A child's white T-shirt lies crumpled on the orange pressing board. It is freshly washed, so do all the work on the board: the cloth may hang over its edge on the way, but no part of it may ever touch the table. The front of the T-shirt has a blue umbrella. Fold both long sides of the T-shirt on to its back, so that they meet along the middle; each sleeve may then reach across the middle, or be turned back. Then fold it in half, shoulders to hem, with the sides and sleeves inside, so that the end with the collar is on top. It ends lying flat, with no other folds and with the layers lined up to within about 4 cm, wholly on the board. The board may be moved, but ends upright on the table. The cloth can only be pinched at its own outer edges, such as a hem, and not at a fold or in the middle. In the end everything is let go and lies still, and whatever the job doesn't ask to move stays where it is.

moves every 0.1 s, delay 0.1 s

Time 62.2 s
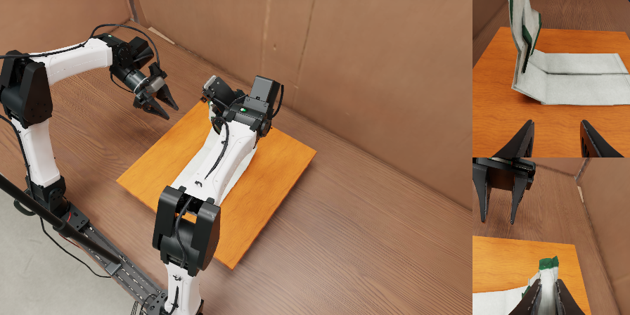C558 R483662388447547570562465570012 L455679399575546452447498415035

R453499439515494493490
R455504440516495491490
R460516445515497491490
R465528451515499490490
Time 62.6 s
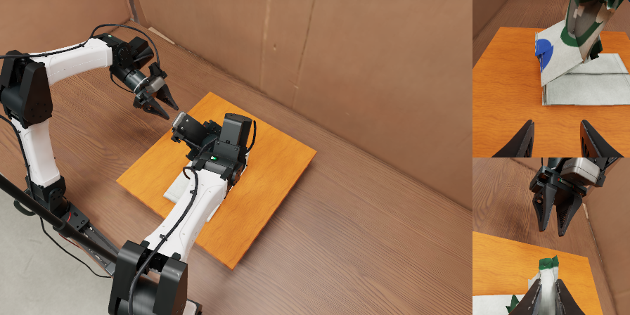C558 R469665369446538575554447565012 L455679399575546452447498415035

R471538458513500491490
R475543463511500491490
R480543469510498490490
R483543473510497489490
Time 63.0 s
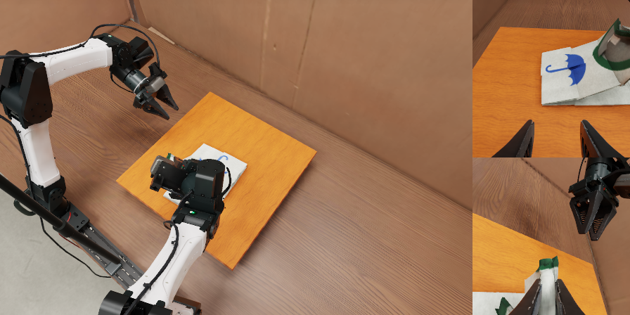C558 R460681356448531580548434557012 L455679399575546452447498415035

R485540476512496487490
R485538477512496486490
R487530482510496488490
R491524487507497490490
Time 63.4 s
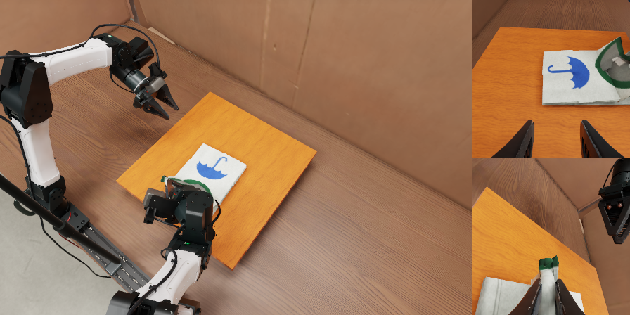C558 R456693348448527581538422549012 L455679399575546452447498415035

R495513493505499493490
R497508496502499495490
R498504498500500497490
R498503498
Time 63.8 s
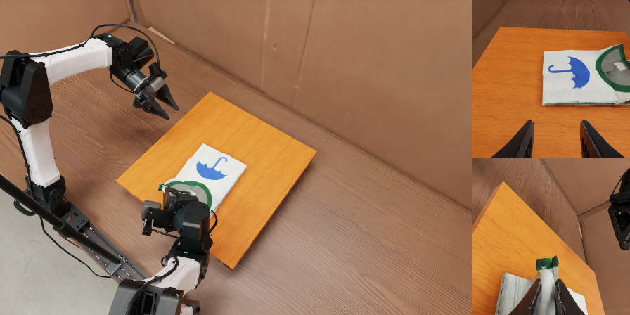C558 R455696347448525582533418546012 L455679399575546452447498415035

R498502498
R497502498
R498502498
R499501498
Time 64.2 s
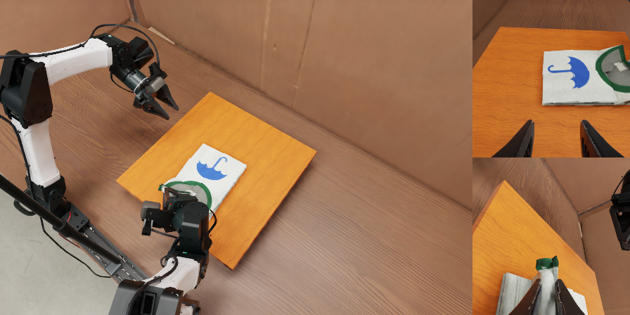C558 R454696347449526582532417546012 L455679399575546452447498415035

hold
hold
hold
hold
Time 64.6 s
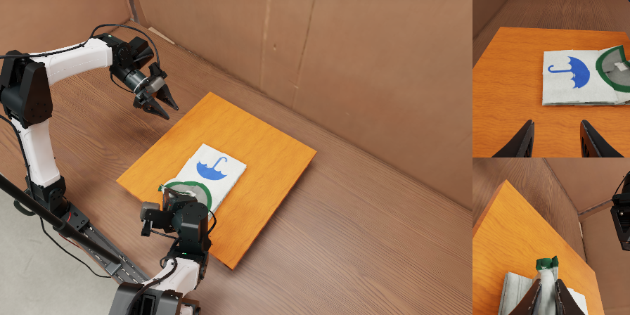C558 R454696347449526582532417546012 L455679399575546452447498415035

R499500500500500500526
R500500500500500500526
R500499501501500500517
R500497502
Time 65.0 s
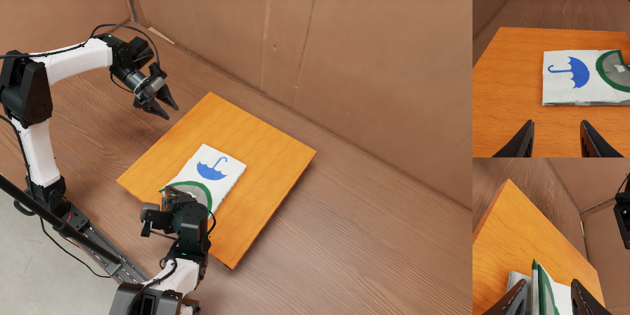C558 R454697346449527582532418547036 L455679399575546452447498415035

R500497502
R500498501
hold
hold
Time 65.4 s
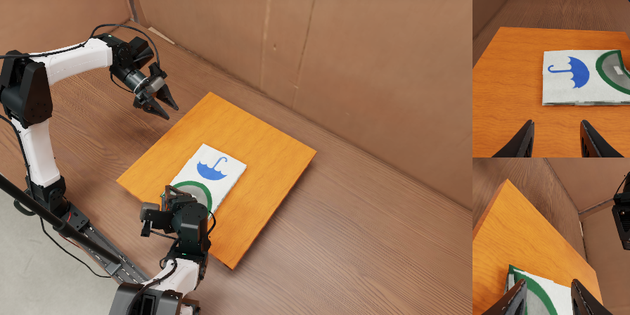C558 R454697346449526582532417546036 L455679399575546452447498415035

R504487497
R507475494
R508449483503499499500
R508429476508498498500
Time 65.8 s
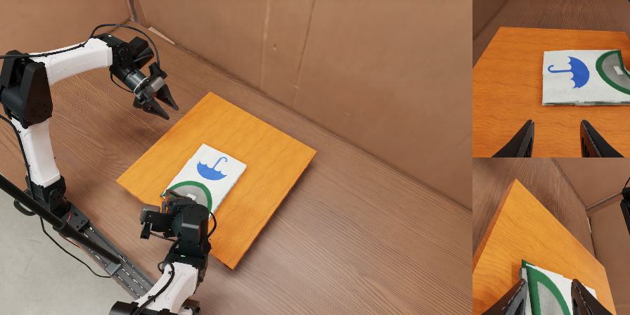C558 R456696342450534580535423554036 L455679399575546452447498415035

R503432474512497498500
R499445477512496498500
R497468486507496498500
R497478494506497498500
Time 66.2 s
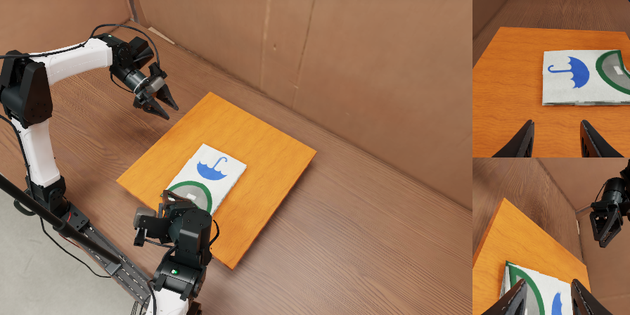C558 R457680334450529582534419549036 L455679399574546452447498415035

R498483498505497498500
R499486499504498499500
R499486499504498499500
R500486500504498499500
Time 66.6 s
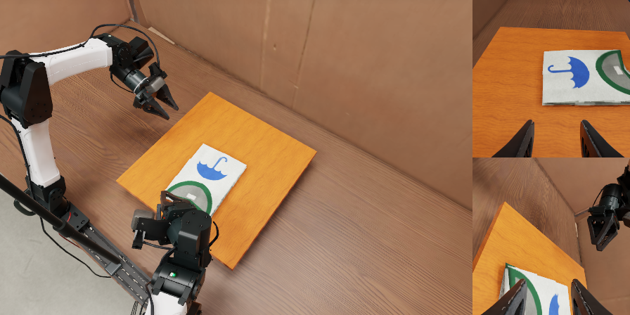C558 R456679334449528582533418548036 L455679399574546452447498415035

R500489499503499499500
R500494499
R500498500
hold
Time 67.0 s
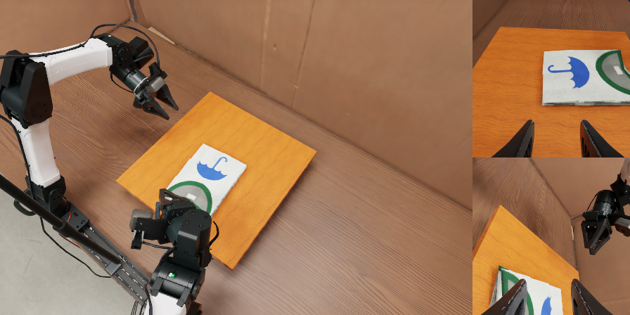C558 R456676334449526582531417546036 L455679399574546452447498415035

hold
hold
hold
hold
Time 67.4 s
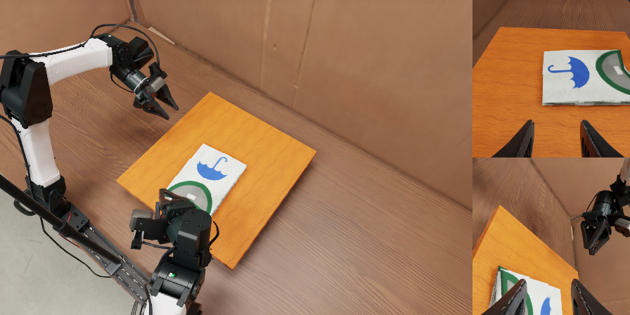C558 R456676334449526582531417546036 L455679399574546452447498415035

hold
hold
hold
hold
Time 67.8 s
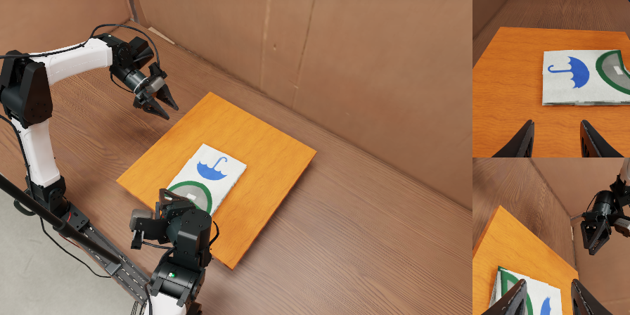C558 R456676334449526582531417546036 L455679399574546452447498415035

hold
hold
hold
hold
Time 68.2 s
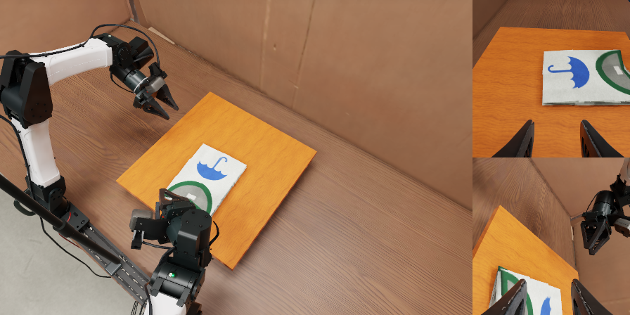C558 R456676334448526582531417546036 L455679399574546452447498415035

done
